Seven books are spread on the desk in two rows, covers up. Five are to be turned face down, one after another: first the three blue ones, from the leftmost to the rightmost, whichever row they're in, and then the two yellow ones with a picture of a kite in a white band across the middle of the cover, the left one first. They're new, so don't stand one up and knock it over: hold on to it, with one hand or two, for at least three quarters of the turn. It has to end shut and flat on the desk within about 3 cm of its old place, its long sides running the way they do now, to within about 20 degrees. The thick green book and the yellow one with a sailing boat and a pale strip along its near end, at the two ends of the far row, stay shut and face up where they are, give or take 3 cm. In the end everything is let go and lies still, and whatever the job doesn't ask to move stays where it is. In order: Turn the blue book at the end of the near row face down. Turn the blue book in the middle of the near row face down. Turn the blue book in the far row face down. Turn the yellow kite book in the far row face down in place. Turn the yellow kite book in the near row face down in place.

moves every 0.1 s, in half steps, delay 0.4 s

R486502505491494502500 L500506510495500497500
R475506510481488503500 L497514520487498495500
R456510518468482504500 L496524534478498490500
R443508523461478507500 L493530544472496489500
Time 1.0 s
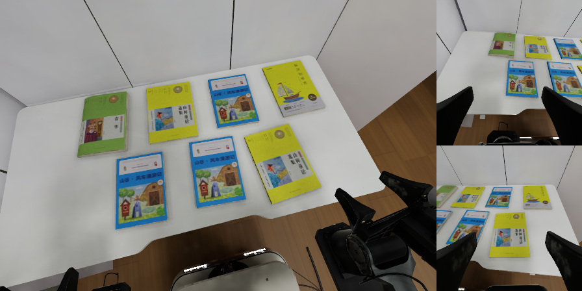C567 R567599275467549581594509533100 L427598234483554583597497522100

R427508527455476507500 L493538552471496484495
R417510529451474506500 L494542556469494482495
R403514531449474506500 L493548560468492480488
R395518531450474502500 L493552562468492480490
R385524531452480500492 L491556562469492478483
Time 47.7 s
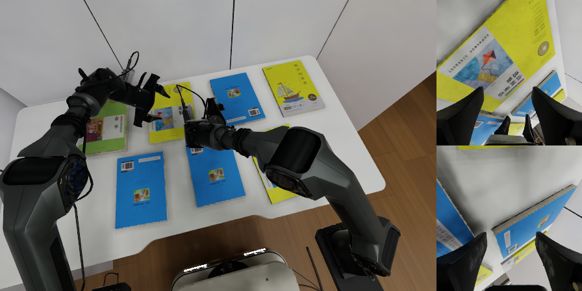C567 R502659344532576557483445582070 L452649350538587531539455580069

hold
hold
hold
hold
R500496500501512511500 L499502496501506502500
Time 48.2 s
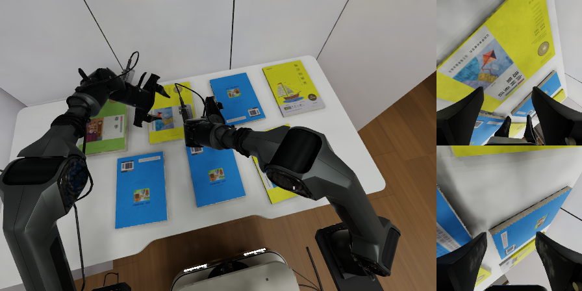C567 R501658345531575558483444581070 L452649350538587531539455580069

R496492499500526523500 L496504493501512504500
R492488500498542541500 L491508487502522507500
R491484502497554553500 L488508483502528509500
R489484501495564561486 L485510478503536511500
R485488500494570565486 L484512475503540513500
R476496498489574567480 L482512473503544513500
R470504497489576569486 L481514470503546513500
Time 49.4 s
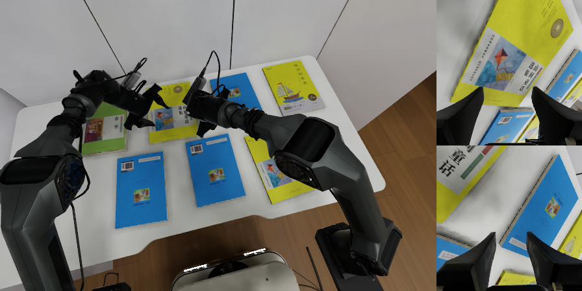C567 R496654347512591539567464565035 L448653342540590518570457557069

R456536503470580561492 L480520474506548510500
R458538504470578554491 L481522477506546508500
R461536507468578552500 L483524477504544507500
R470538505466572543500 L486528482504542507500
R477540502466568539500 L489530487505538505500
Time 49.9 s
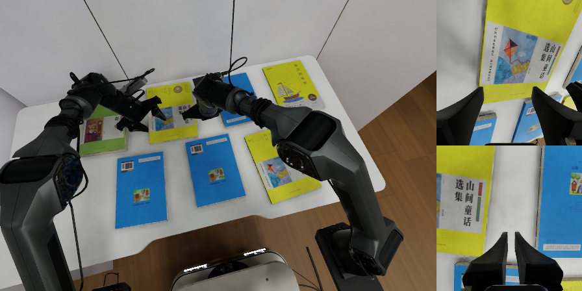C567 R489657349490596528597503525007 L445656337540591509586459532069

R485538500469558531500 L491528494507532506500
R490532500471550524500 L492524498507526504500
R495524497482532516500 L493514502505516503500
R497518495488518507500 L495508503503508503500
R497512495493508502500 L495508503
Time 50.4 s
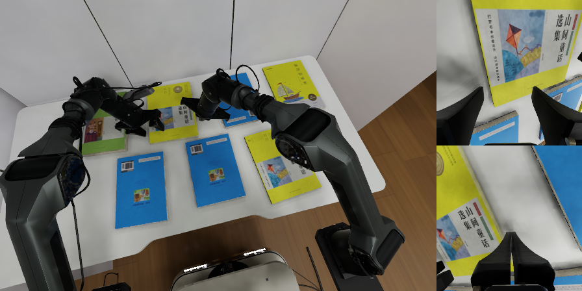C567 R484663350472594518590532472000 L443661333539592501592461505069

R500512494496504501500 L495508503
R500512494 L496508501
R500512494 L496508501
R500512494 L496508501
R501510496 L496506499
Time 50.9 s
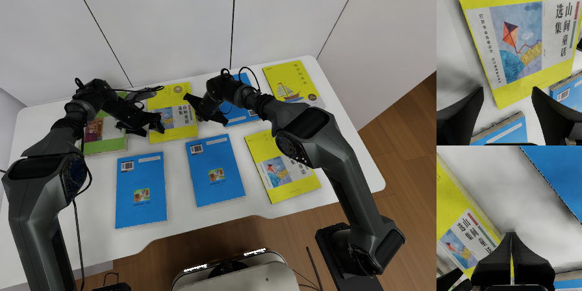C567 R483666350468593516581536454000 L442663333539592500592461496069

R501506496 L498506500
R500506498 L499506498
R500504498 L499506498
R502504499 L499506498
R502504499 L499504498
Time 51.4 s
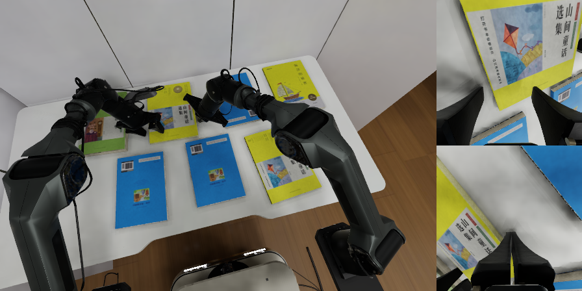C567 R483666350467593515581536453000 L442663333538592500592462495069

R502504499 L500504498
R500504498 L500504498
R500504498 L500504498
R502504499 L500504498
R500504498
R500504498 L500504498
R500504498
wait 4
R496502493 L504498499
R493504486 L509492498500502500500
R490504483498498500500 L511494499
R486504480 L511498499
R482504475 L515498498499500498500
R478504472498494500500 L519500497
R475502469498492501500 L526500494497502495500
R474504471498494501500 L532502496498502493500
R472504470496494501500 L542498496497502489500
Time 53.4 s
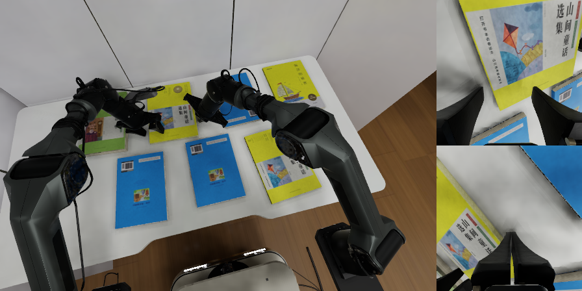C567 R483666350467593516580537452000 L442663333537593500593463494069

R469502467495494503500 L550494496498502485500
R464502464495494503500 L560472499501502482500
R460504461495494505500 L564450500505502481500
R457502458495494505500 L570428499511504482500
R453502457495494505500 L578406501517508482500
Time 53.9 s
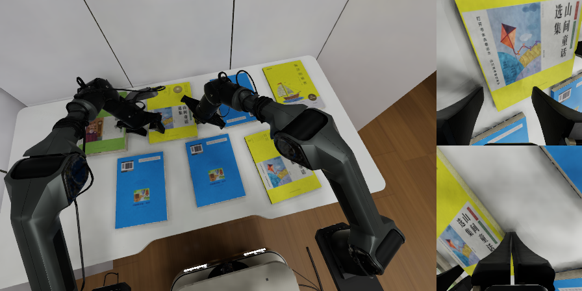C567 R481666348466593516580538453000 L443663333538592500592462494069

R452502455494492507500 L580404502531514491500
R450502452494492507500 L581404508546518499500
R448502452494492507500 L578422509559520511500
R446502451494492507500 L576438511567522521500
R448502452494492507500 L571448514574514527500
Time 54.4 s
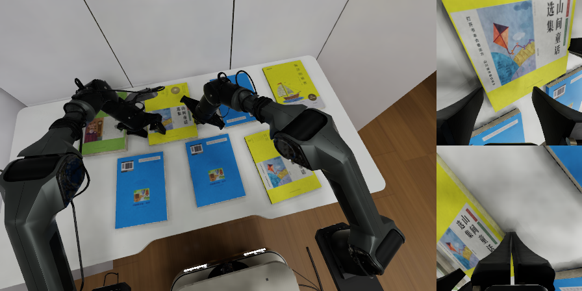C567 R480666348465593516580538453000 L444660331540592500591460495070

R448502452494492507500 L565454519577504530500
R448502452494492507500 L565448527580486518500
R448502452496492507500 L563442535583472504500
R453502455497492505500 L552436538572472491500
R453502455497492505500 L560430534559484480500
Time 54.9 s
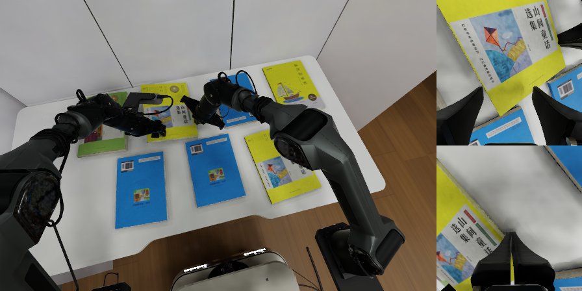C567 R480666348465592515580538453000 L445655329523593528596482478071

R457504458495492505500 L562422532558492465500
R465504466497494503500 L553420528554490439500
R476504473498494501500 L544420523553486419500
R481504477498494500500 L534420521542482397500
R485504480 L526424519533482387500
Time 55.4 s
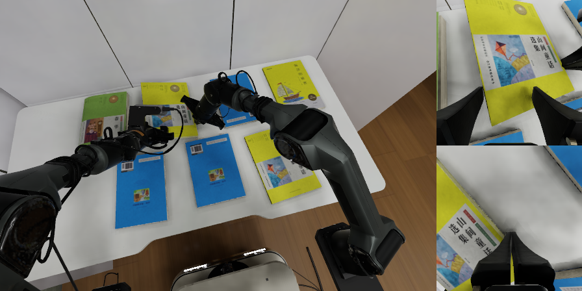C567 R480666348465592515580538453000 L446654331508575565600495494071

R488504483 L525428517523482384500
R489504485498496500500 L523430514520486387500
R491504485 L529442516515484407500
R493504486 L535456515511484424500
R497504489499496498500 L533470515505484454500
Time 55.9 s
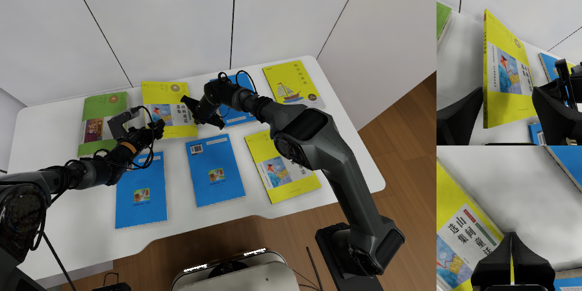C567 R480666348465592515580538453000 L445650333526548584582443508071

R500504492 L527480517504482476500
R509492498499498496500 L503498511498482500460
R519480507499500496500 L485514502491482512460
R517482504 L485504502493488513460
R512482503 L493492504498494508462
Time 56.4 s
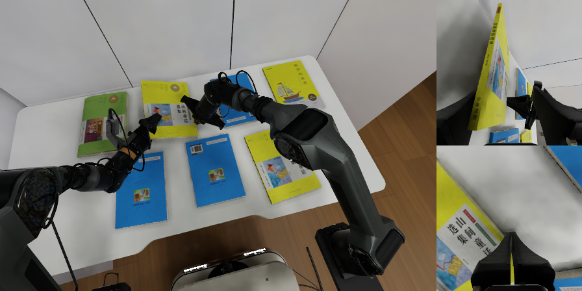C567 R481666348465592515580538453000 L449649334532531589541410516071

R510482502 L493488504501496502475
R508482502 L491492502500494500488
R504482501 L488502499494492500491
R502482500 L486506499492492500491
R502484500 L485504500494494500491
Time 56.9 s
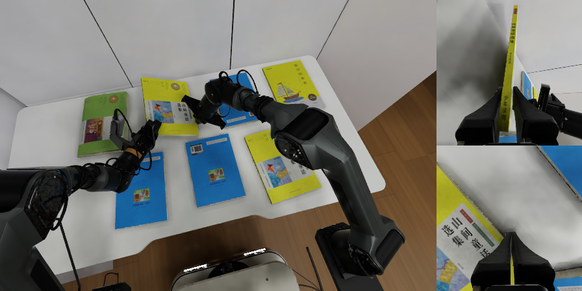C567 R482666348466593515580537452000 L449650335526534590544413520012

R499484504 L488504499496496501491
R497486505 L490506498
R497488505 L490506498
R497492505 L492506498
R497494503 L492506498
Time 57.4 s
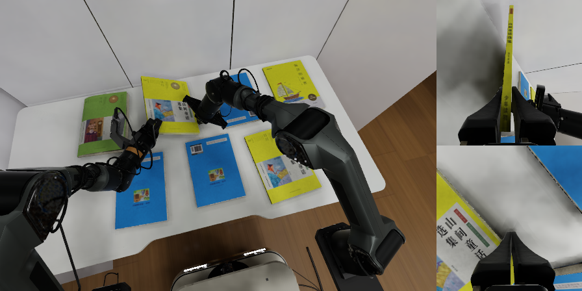C567 R483666347467594513580535452000 L450649335526533591544413519010

R497496503 L494506499
R497498503 L494506499
R497498503 L494506499
L496506499
L496504499
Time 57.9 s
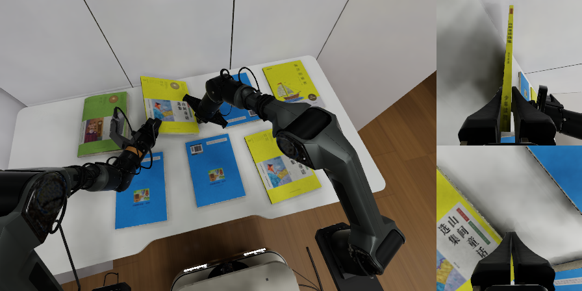C567 R483665347467593514580535452000 L449649335525534591545413520010

L499504498
L499504498
L499504498
L500504498
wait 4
R508496500 L507470506506508510491
R516490500498498500500 L516436512511516521491
R525480500 L526398521519526540491
R531474500498494500500 L538366528528534552491
R538472495498492501500 L550352531531542564491
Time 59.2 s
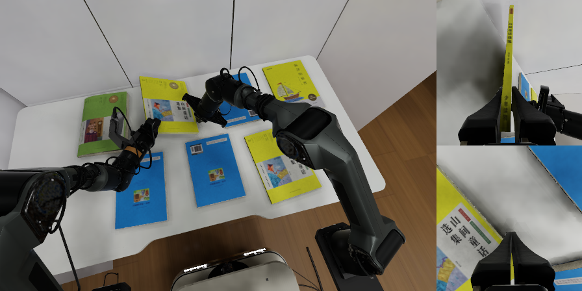C567 R483664348467593514580536453000 L449649335525534591545413520010

R542470490496490501500 L560342532534546568491
R544472488495490503500 L564334533535546573491
R546472489495490503500 L572328535535548575491
R553478486496490501500 L574336535530544576492
R558482484496490501500 L573342537528542577492
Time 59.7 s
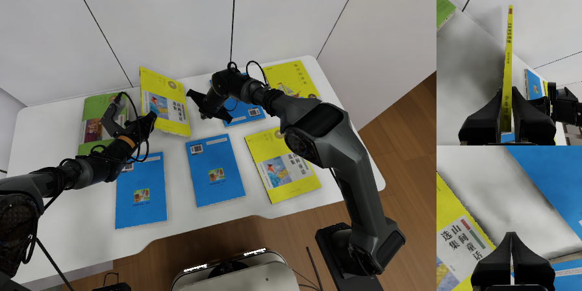C567 R487660349466593514581537455000 L447640336523546586571432517009

R562488483494490500500 L574360535522538576492
R565492481494492500500 L571378536518534577492
R566496482494492500500 L567394536515528578492
R567498480494492499500 L565408535513524580492
R567500480496492499500 L563422535511522579492
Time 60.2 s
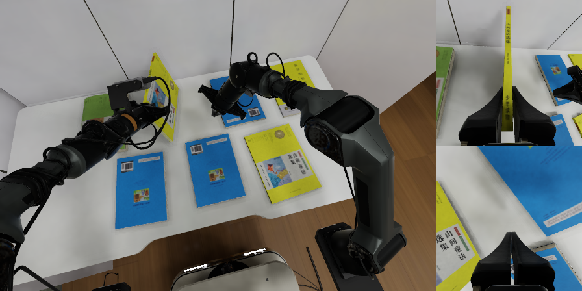C567 R499654348464593511583537459000 L450628337509565576599486500009

R569500478496492501500 L562432534507520578492
R567502478496492501500 L558440533505520578492
R567504480498494501500 L555448535503518577492
R563504481 L555456536504518575492
R558504482500494502500 L553460536502518573492
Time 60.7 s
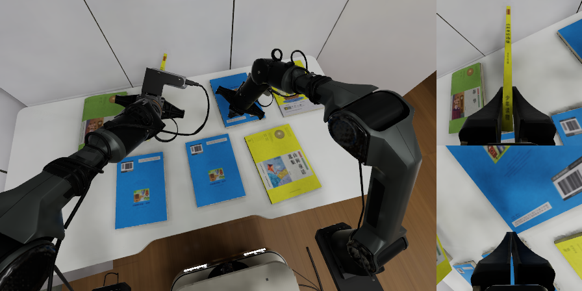C567 R513653345465593506586535462000 L453624338474569567589544490009

R553502485 L554464538502520566492
R549502486 L556468541499522562492
R540502487 L568480550500528549492
R534504488502498500500 L577490556502534542492
R519502490 L579494549501536535492
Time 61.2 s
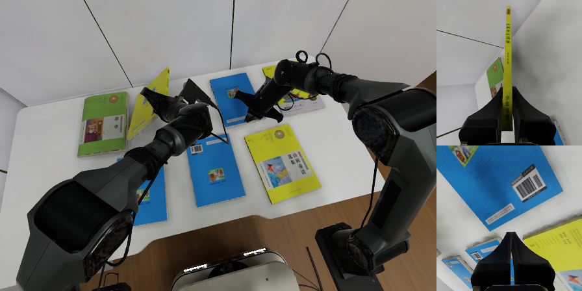C567 R526654342464593503587534464000 L455630338439555557553582477009

R508500494 L576496542502536533492
L564500533508526518492
L556506531513518505492
L548526514512504484508
L540548496508492469500
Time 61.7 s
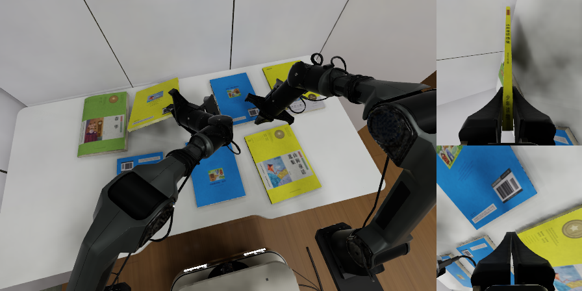C567 R532654340465593503587534465000 L461639342433544559525589462009

L534550488501488465514
L526548486494488466500
L523540489479498476518
L524506504474512487510
L525492515468526490527
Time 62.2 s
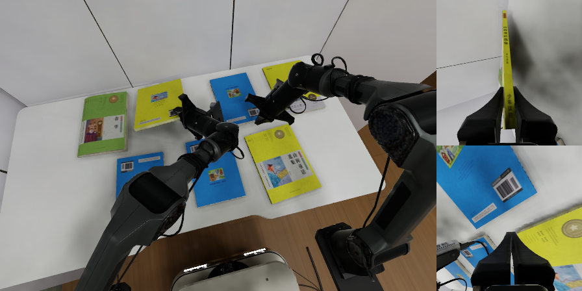C567 R532654340464593503587535466000 L464647343432542561523590463014

L531486522465538491523
L541484525468542490525
L553482526472546487515
L561480519481542487508
L569484511484538488500
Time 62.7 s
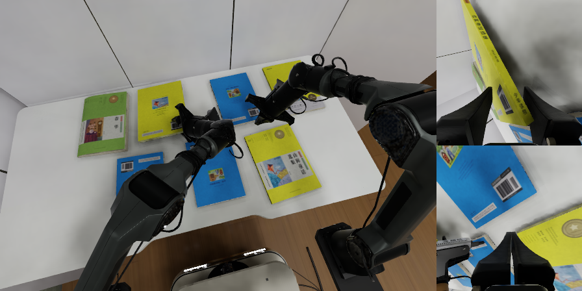C567 R532654340464593503587535465000 L462658337435563542535574443055

L569484505489534493500
L568484501495530497500
L564482510501526494500
L558480517508522494500
L552478523510518492500
